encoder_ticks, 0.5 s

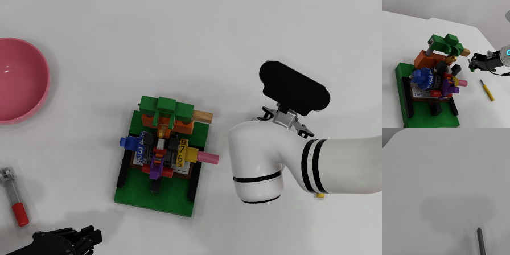R joints 68 105 12 68 -138 70 127, 411 -179 44, 43 -30 -85, -58 -81 -1, 11. L joints -56 -68 49 -104 95 68 -21, 233 133 172, 37 -77 -53, -48 -64 60, 12. Camera 102 9 1035, 30 -3 -95, -9 -100 0
2820,3245,2185,2820,478,2841,3490,11,1408,1274,2608,862,3127,2820,1809,12

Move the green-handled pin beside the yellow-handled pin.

2861,3377,2224,2773,499,2984,3635,0,1408,1274,2608,862,3127,2820,1809,10
